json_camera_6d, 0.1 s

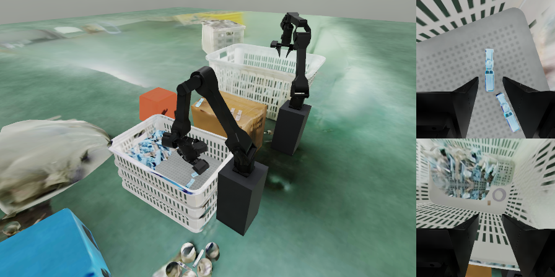R 522 -575 1436, 7 69 72, 90 26 -34, 40. L -53 136 979, 27 66 70, 59 47 -66, 44. Camera 841, 0 -80 -59
{"right": {"position": [0.522, -0.575, 1.436], "rotation": [0.419, -0.679, 0.603, 0.905, 0.258, -0.339], "gripper": 0.040}, "left": {"position": [-0.053, 0.136, 0.979], "rotation": [0.761, -0.592, 0.264, 0.591, 0.466, -0.658], "gripper": 0.044}}

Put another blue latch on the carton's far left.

{"right": {"position": [0.522, -0.575, 1.436], "rotation": [0.419, -0.679, 0.603, 0.905, 0.258, -0.339], "gripper": 0.040}, "left": {"position": [-0.050, 0.151, 0.990], "rotation": [0.756, -0.593, 0.277, 0.600, 0.461, -0.653], "gripper": 0.044}}
